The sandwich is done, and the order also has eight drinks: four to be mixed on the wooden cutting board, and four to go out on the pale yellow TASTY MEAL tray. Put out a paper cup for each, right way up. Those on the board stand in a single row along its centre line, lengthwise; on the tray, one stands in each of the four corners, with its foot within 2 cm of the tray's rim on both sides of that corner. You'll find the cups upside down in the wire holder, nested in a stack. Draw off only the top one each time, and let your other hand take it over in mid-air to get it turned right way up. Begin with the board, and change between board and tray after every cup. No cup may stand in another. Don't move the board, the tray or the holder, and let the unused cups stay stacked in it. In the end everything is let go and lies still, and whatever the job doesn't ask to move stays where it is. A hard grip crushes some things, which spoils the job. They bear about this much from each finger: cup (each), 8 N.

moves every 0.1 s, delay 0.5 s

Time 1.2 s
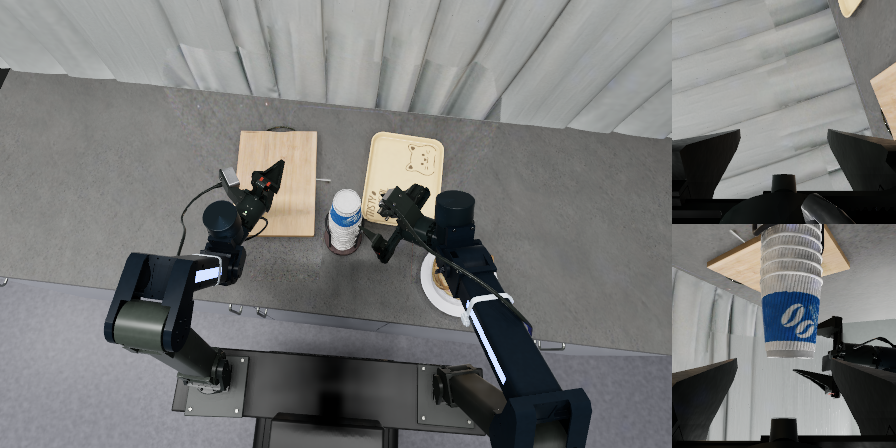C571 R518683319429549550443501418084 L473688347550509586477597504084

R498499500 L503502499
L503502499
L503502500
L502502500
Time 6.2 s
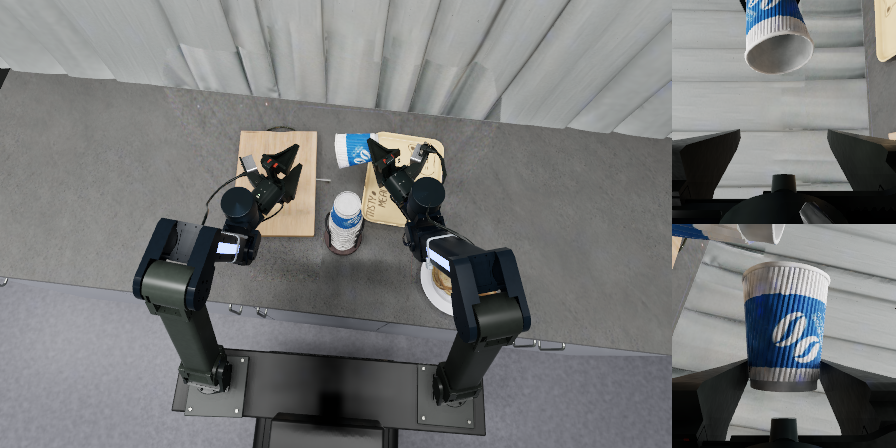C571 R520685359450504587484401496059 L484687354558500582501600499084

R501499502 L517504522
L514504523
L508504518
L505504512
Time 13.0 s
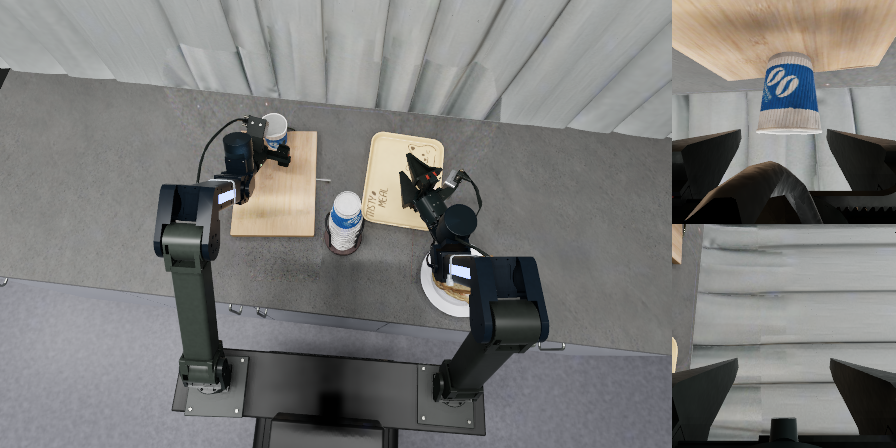C571 R539688349457501590500400501082 L457722385526551582404502529082

L535470437499523500500
L536470436499523500500
L535471435499523500500
L535473438499522500500
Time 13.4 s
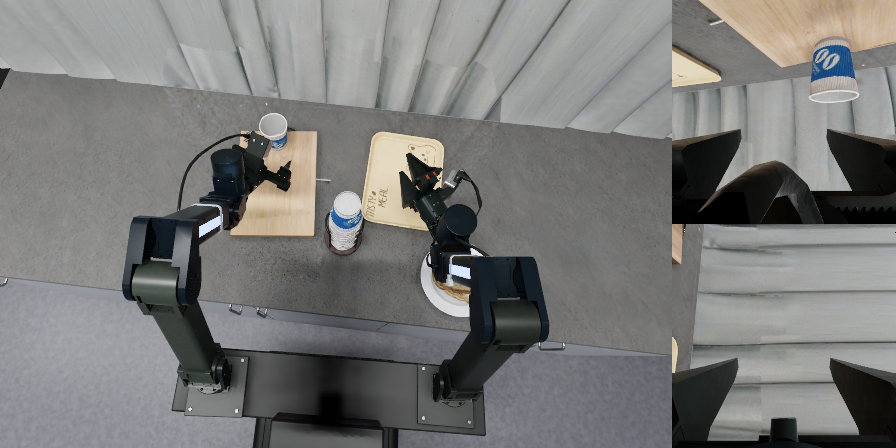C571 R539688349457501590500400501082 L466707363544550575413501550082

L535475440498522500500
L535484457498520500500
L534491472498518500500
L526497489499512500500
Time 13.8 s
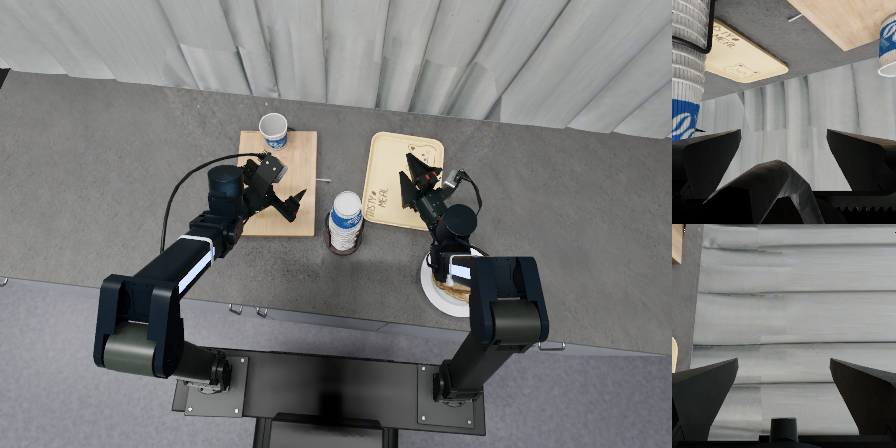C571 R539688349457501590500400501082 L478694340563550560431501572082

L519499498500509500500
L510500501500505499500
L505498499
L502496498
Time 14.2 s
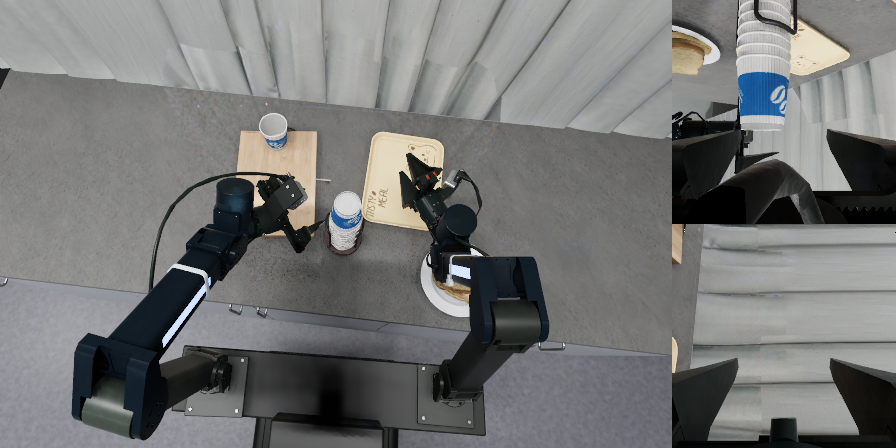C571 R539688349457501590500400501082 L491686322576551541451502587082

L502495498
L502496498
L501496499
L501497499
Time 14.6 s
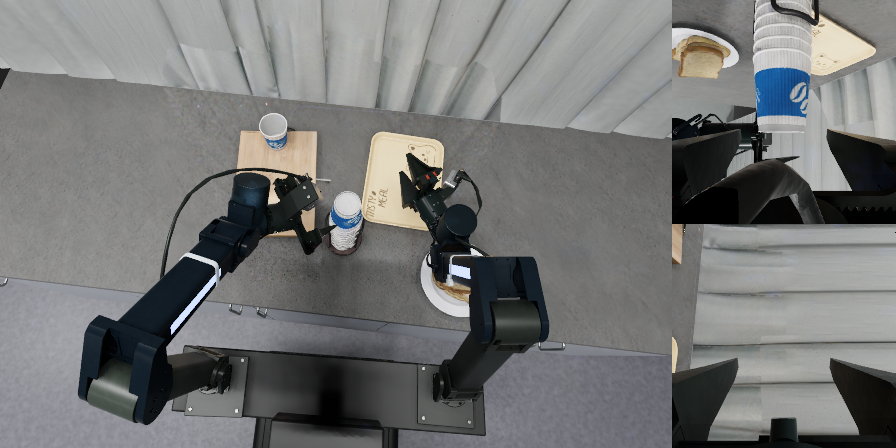C571 R539688349457501590500400501082 L497687321579552534459502591082

hold
hold
hold
hold
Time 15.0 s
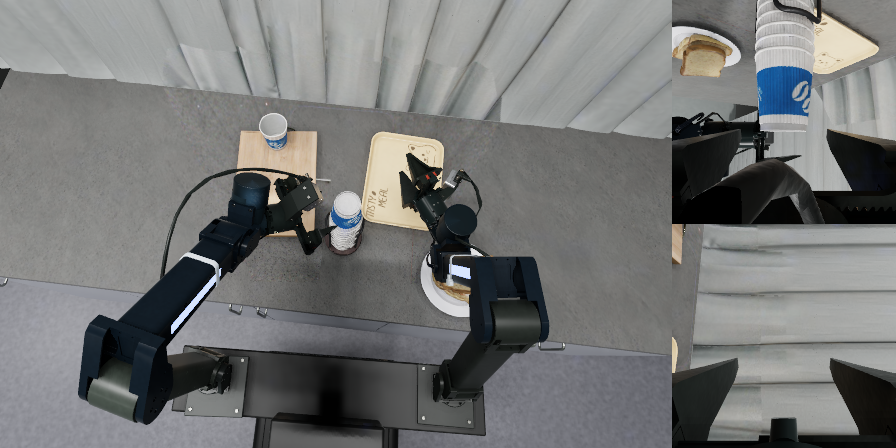C571 R539688349457501590500400501082 L497686321580551533461503592082

L504503502500500500495
L509505504500500500495
L515510508500499501495
L519514512500498501495
L520515513500498501495
L518513513500498500495
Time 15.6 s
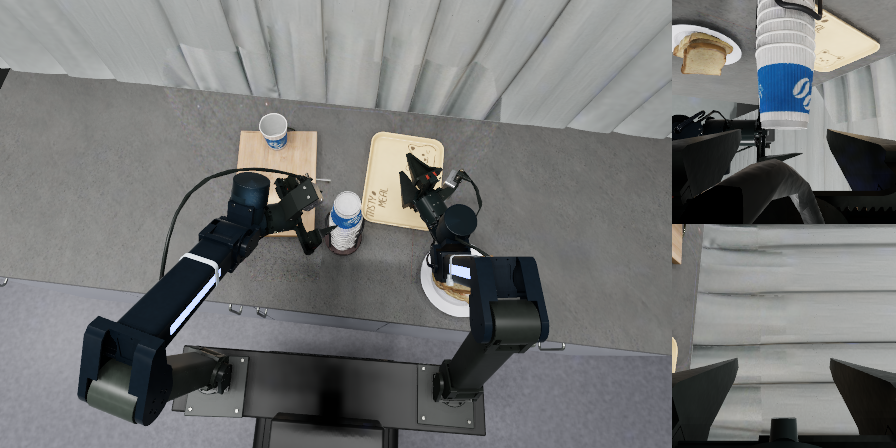C571 R539688349457501590500400501082 L498686321580550533461502592082

L513509511500498500495
L509508509500498500495
L504505506500498501495
L501503503500498501495
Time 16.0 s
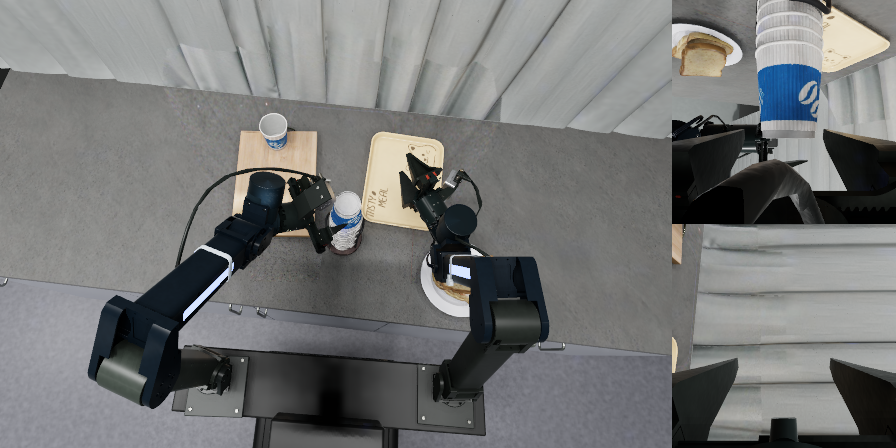C571 R539688349457501590500400501082 L504690323580550531462502593075

L499502502500498501495
L498502502500498501495
L498502502500499501495
L498503501499499501495
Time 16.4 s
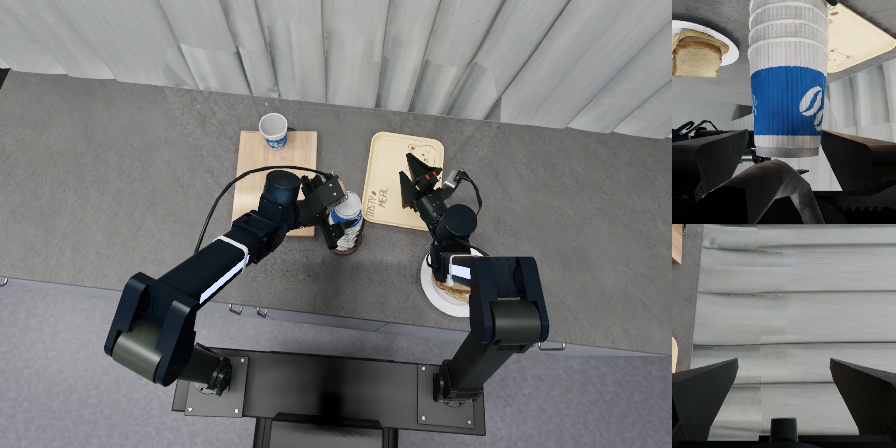C571 R539688349457501590500400501082 L510693325581550532462502593068

L499502501
L499502501
L499502501
L499502501
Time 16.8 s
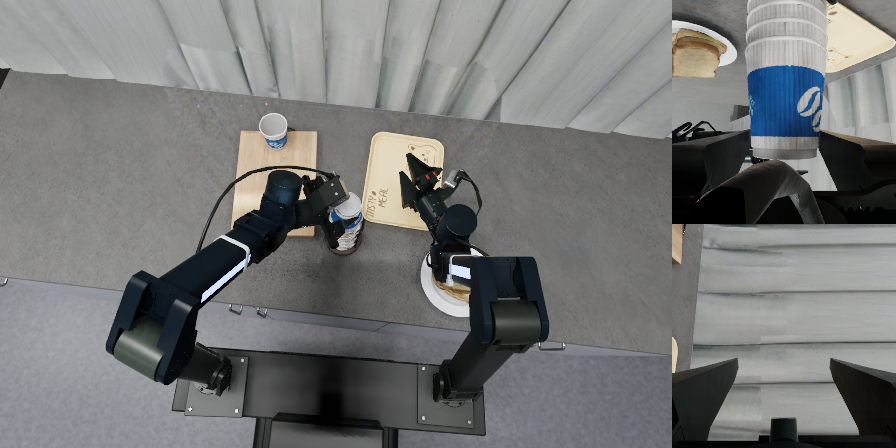C571 R539688349457501590500400501082 L510693326580550532462502592061

hold
hold
hold
L499492500
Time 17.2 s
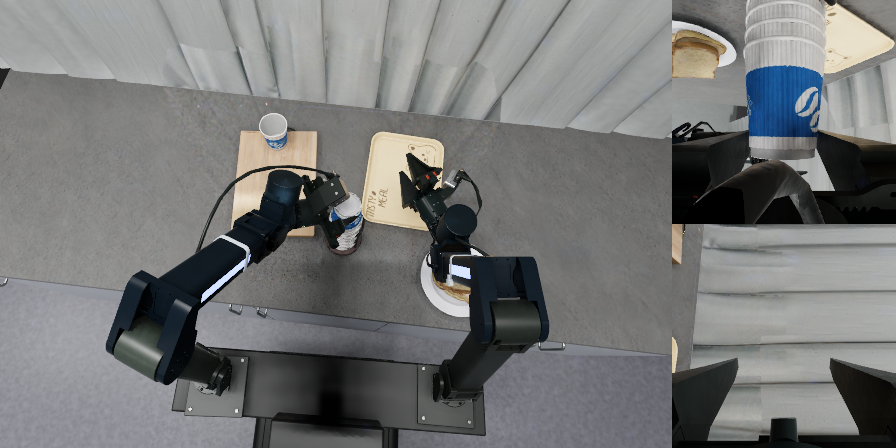C571 R539688349457501590500400501082 L510693326580551533461502592059

L499483500
L500463499
L501447499
L500445499500500497500
L500452499498499497500
L498467505492495489500
L496478513488491482500
L495488522483486473500
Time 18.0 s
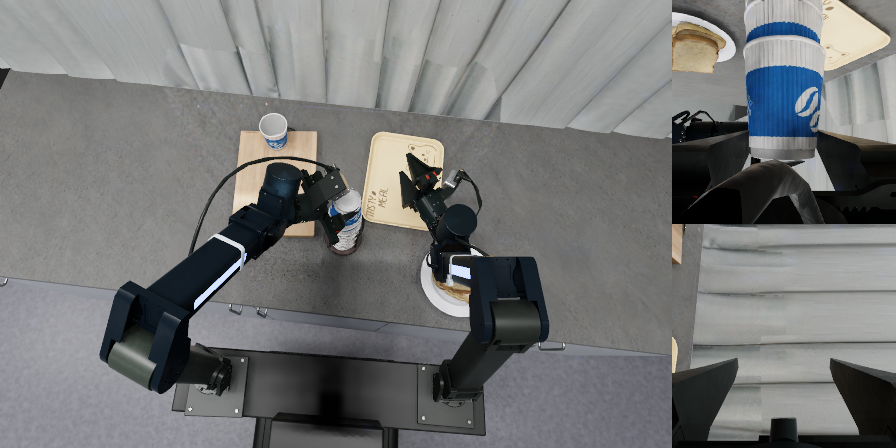C571 R539688349457501590500400501082 L509684327579552533460502592059

L495493527479483467500
L494495530478481463500
L494494531478480462500
L493500531479480462500
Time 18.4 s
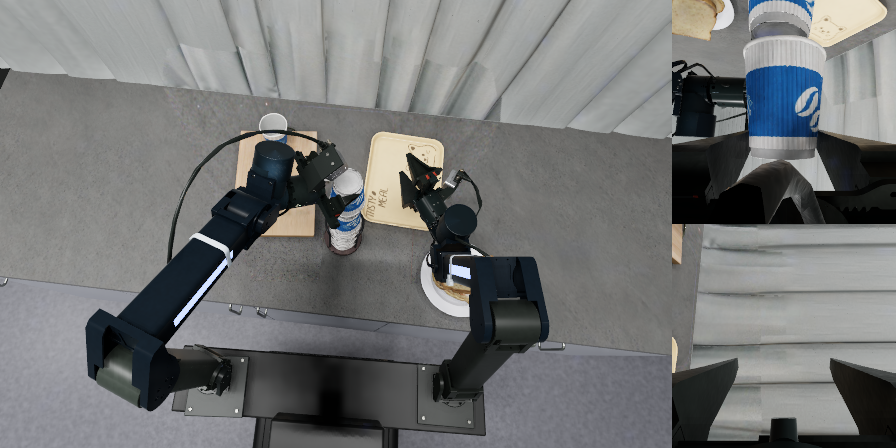C571 R539688349457501590500400501082 L509669329581547536455510589059

L491506532479480463500
L490516533479479463500
L489520533479479463500
L491523531480479464500
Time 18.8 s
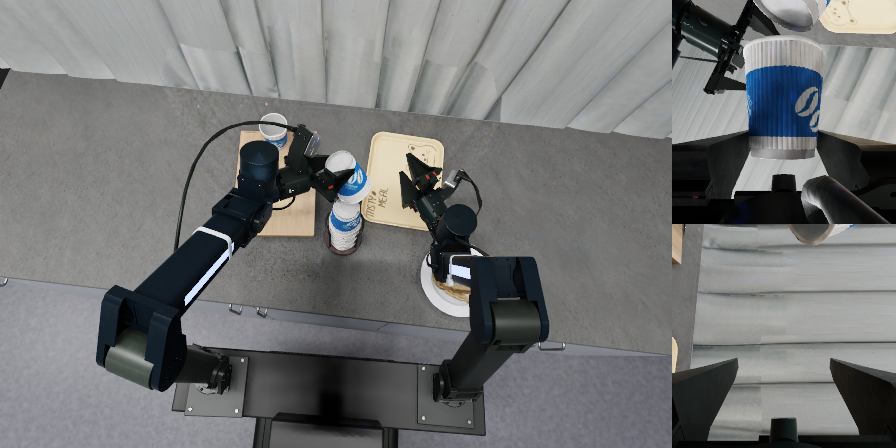C571 R539688349457501590500400501082 L506670341584524548448557563059

L493522529481481465500
R492500501 L502516523486485472500
R485500502 L509508518490489479500
R469501504 L514500510496495488500
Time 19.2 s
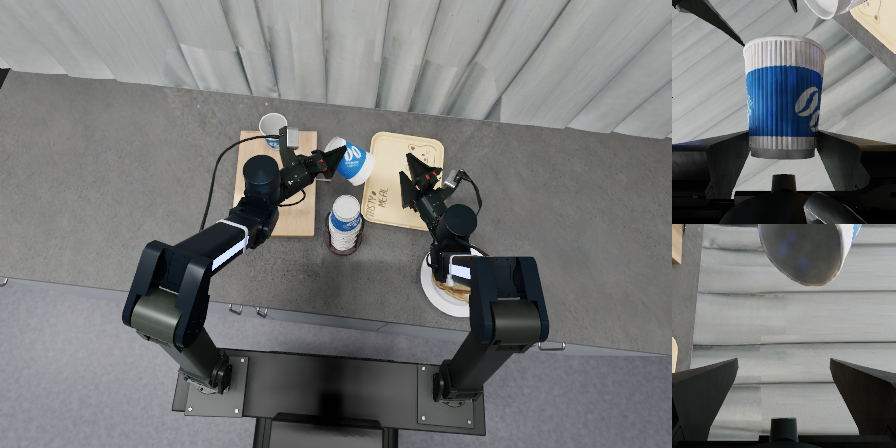C571 R539688349457501590500400501082 L503679353574507567467591526059

R459502506 L513498504499498495500
R458503511 L508497501
R464504517 L505498500
R475504524 L502499499
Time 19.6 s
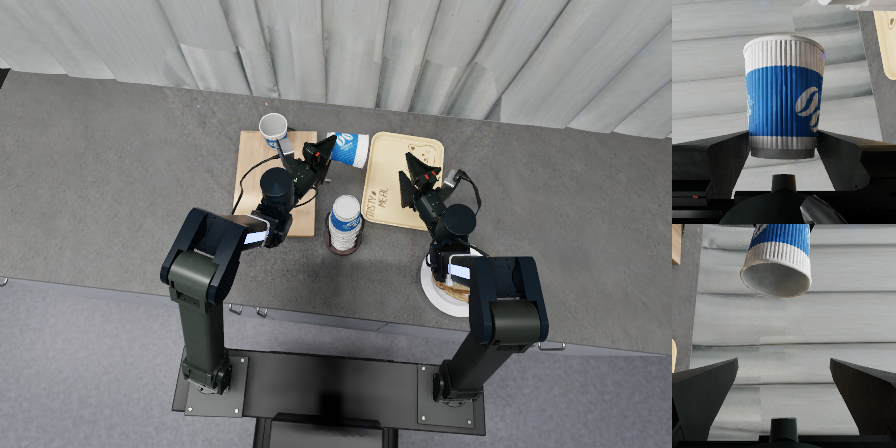C571 R536687350456500590500400500082 L504688363559502581497600500058

R483505528 L501499499
R490505523 L502498499
R494504516 L503499498
R497503509 L503499498
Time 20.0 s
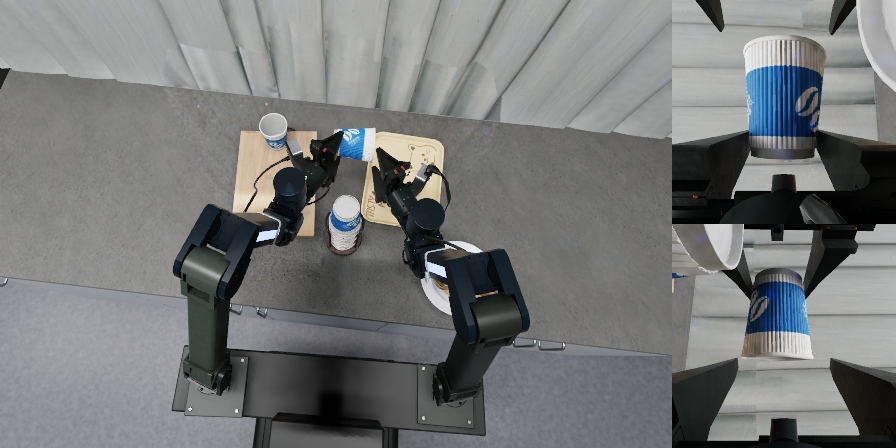C571 R521686353455499589500400499082 L507688364557501582501600498058

R499503504 L502499498
R500504501 L502500499
R501504501
R501504501
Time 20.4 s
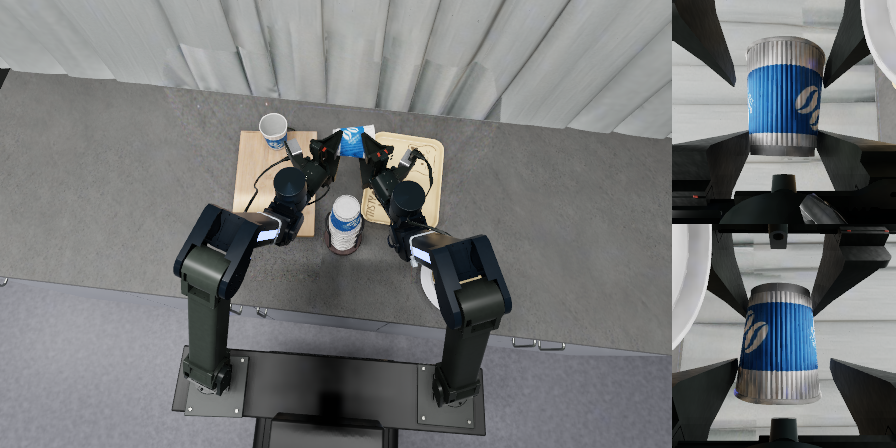C571 R515687363456501590500400501082 L507688364556501583502600498058

R501502501
hold
hold
hold
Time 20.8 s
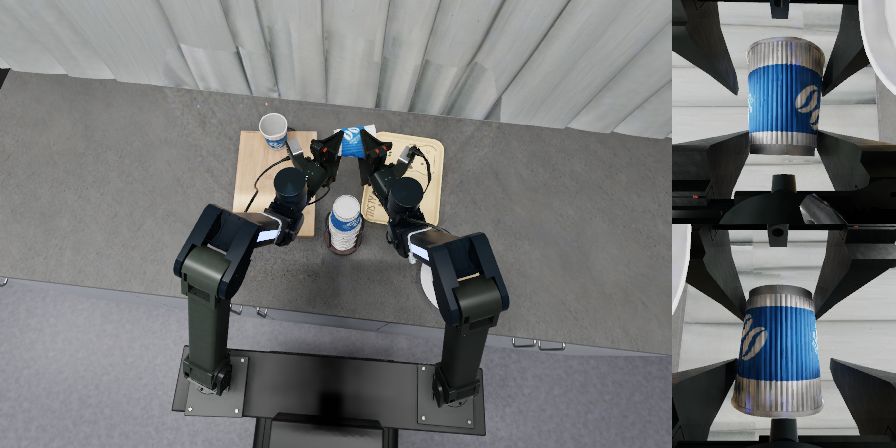C571 R514687364457501590500400501082 L507688364557501582501600498058

hold
R500501500500500500495
R500502500500500500495
R500501500500500500495
R500500500500500500495
R500499499501500500495
R500499500501500500495
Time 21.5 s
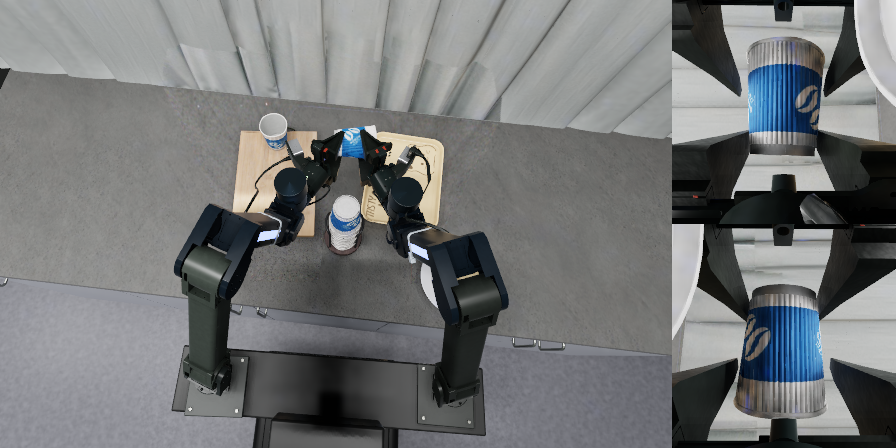C571 R514688364457501590499400501082 L507688364557500582501600499058

R500500500500500500495
R500500500500500500495
hold
hold
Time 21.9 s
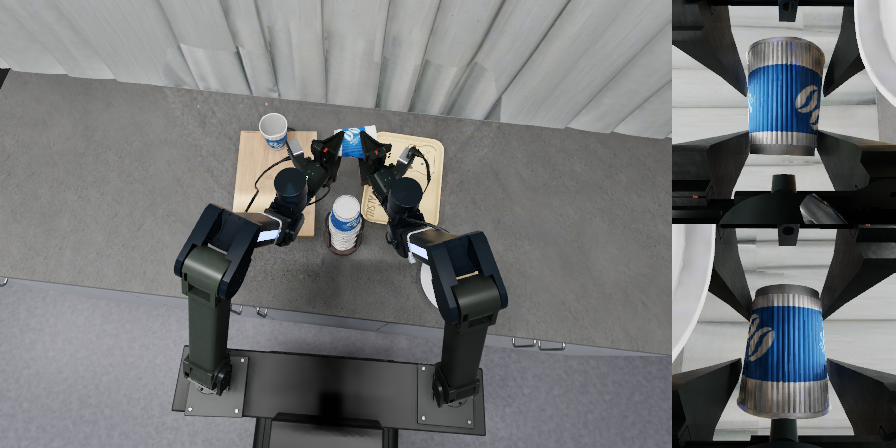C571 R514688364457501590499400501075 L507688364557500582501600499058

L499500499500500500525
L499500499500500500525
R509501500501499495500 L494500492500500500514
R518502501501498489500 L488500485
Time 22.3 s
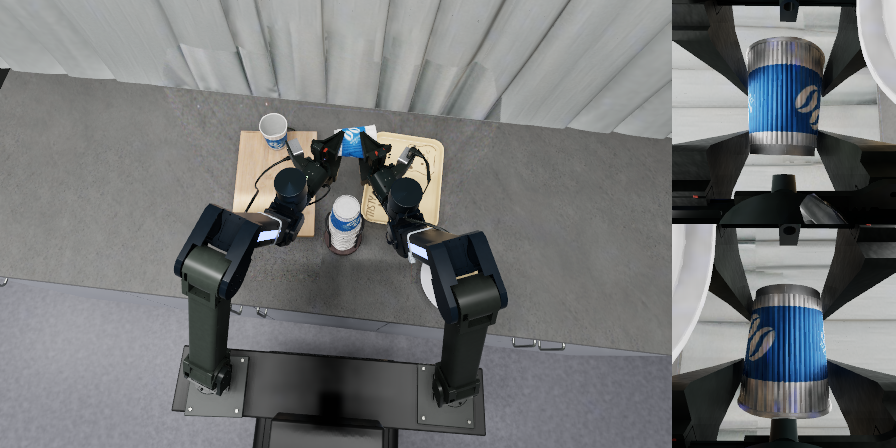C571 R514688364457501590499400501071 L507687364557500582501600499058

R528510508503496475500 L474497480
R534518515504494463500 L462495478
R529529526505492454500 L453495483
R521537534506490449500 L451494487
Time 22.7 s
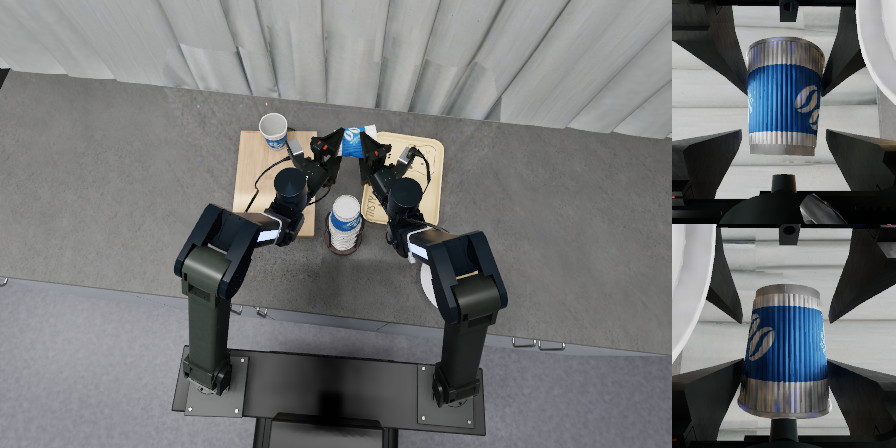C571 R515688364457501590498400500071 L507688363557501582501600498081

R517545537506490447500 L462495491
R517547536505490446500 L475495493
R518545537506490446500 L490496495
R522544537506492447500 L497496497
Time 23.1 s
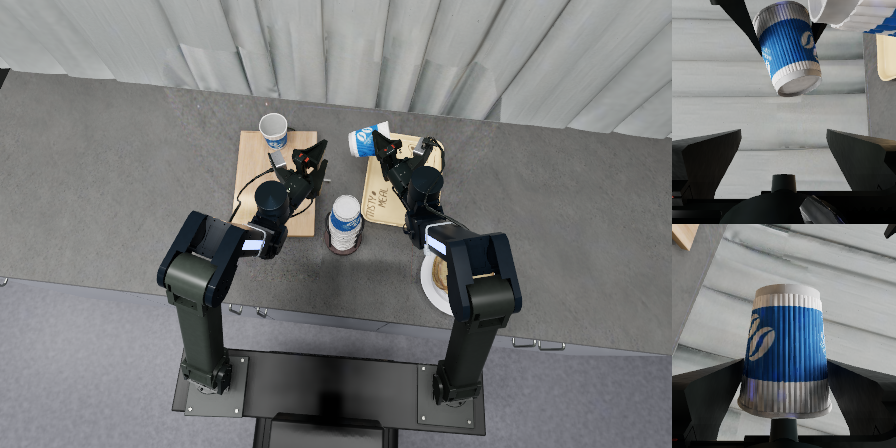C571 R528693370456515588459409495071 L493689356556502583501600498082

R518547531504493456500 L501497498
R512548526503494465500 L501497498
R504545518501496480500 L501497498
R499540512500499491500 L501497498
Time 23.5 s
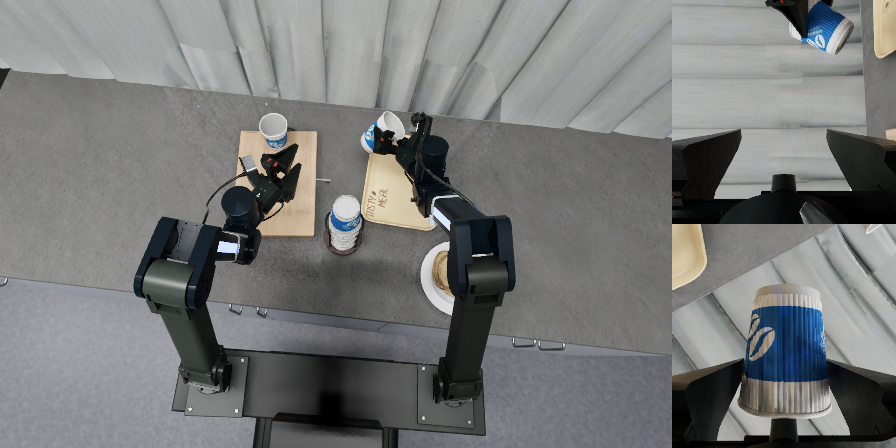C571 R533706383460536585417447483071 L482688355556501583501600498082

R494529508 L500497499
R494521507 L500498499
R496513506
R498510504
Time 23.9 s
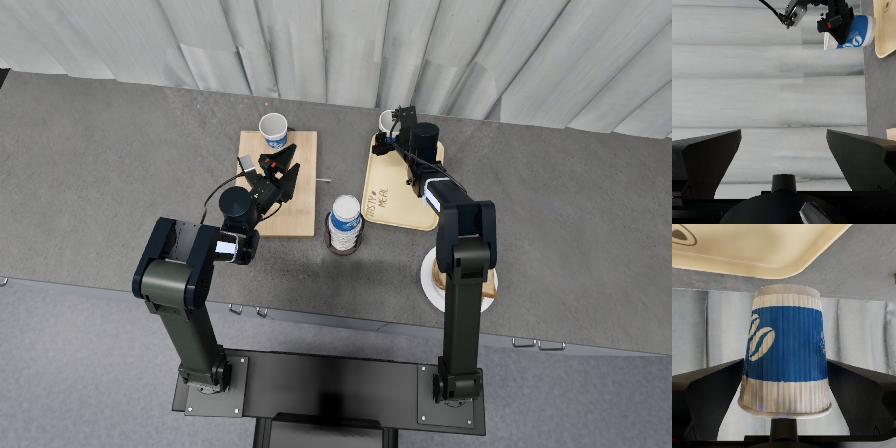C571 R541726396476550583404498474071 L481688354557500582501600498082

R499508501
R499509499
R500509498
R500509498
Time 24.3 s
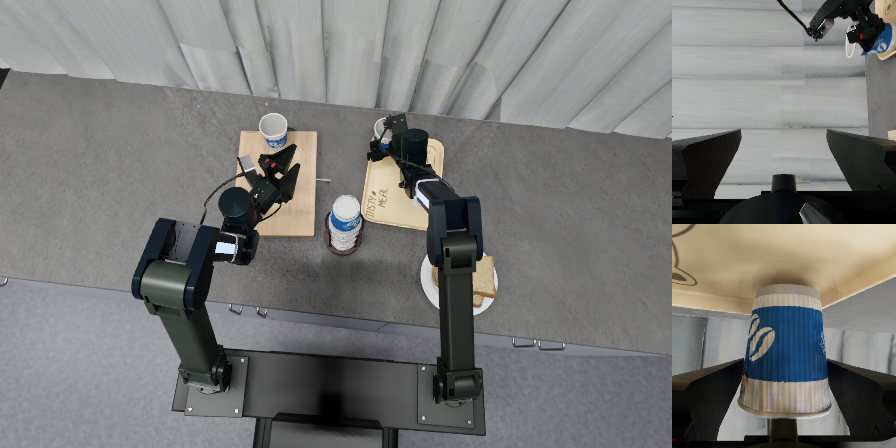C571 R539735398477551583404500473071 L481687354557500582502600499082

R500508498
R500508497
R500509497
R500508497
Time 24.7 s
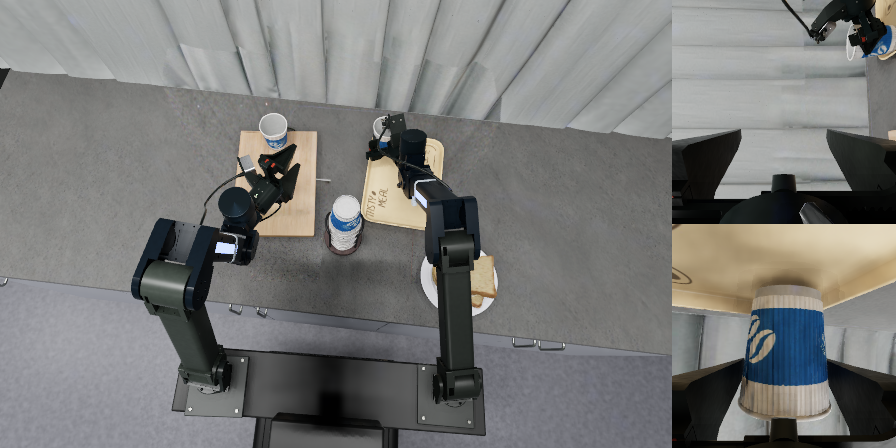C571 R538735399477549584404501473070 L481687354557500582502600499082

R500508497
R500507497
R500506497
R500504498
R499504498
R500503499
hold
R499490504504499500500
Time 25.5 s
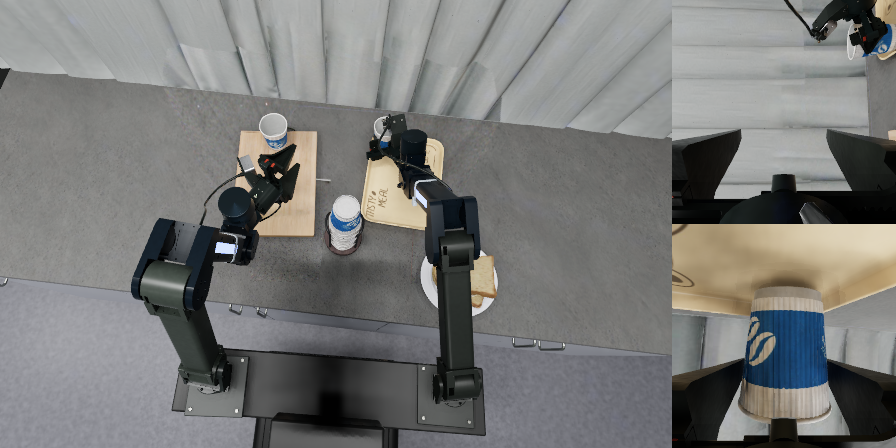C571 R539736399477549584404501473070 L481687354557500582502600499082

R499488505504499500500
R499490504503500500500
R500493502
R500494502
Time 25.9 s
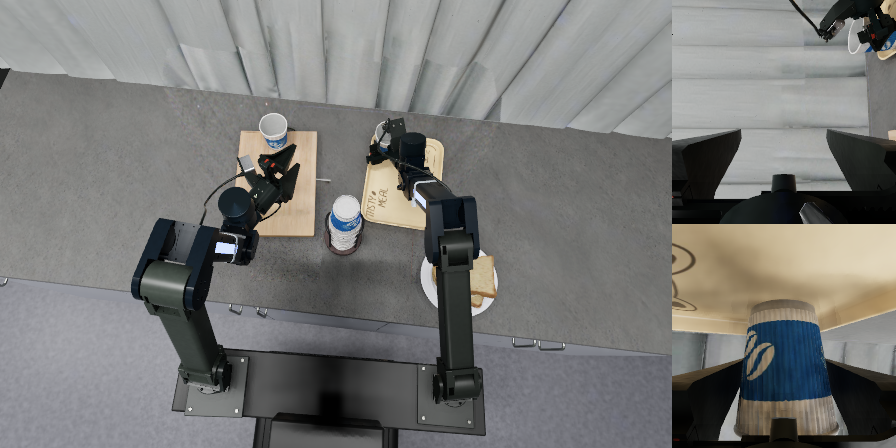C571 R539740397477553582404500474068 L481687354557500582502600499082

R500496501
hold
hold
hold
